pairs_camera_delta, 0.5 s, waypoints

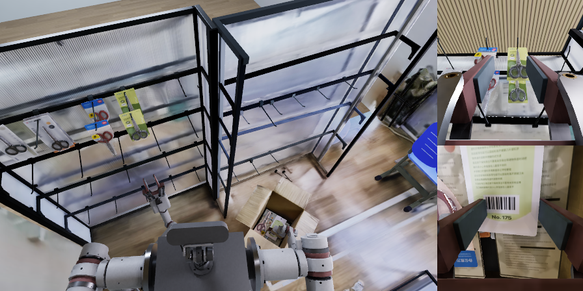R 410 664 1805, 1 46 89, 80 53 -28, 58. L -312 155 1104, -16 -81 -56, 91 -34 23, 39. Camera 1995, 1 -57 -82

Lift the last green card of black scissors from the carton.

R: position x=+3 y=+0 z=-3 rotation rx=-0.1 ry=+0.0 rz=-0.1 grip=-17 | L: position x=+0 y=+0 z=+0 grip=+2
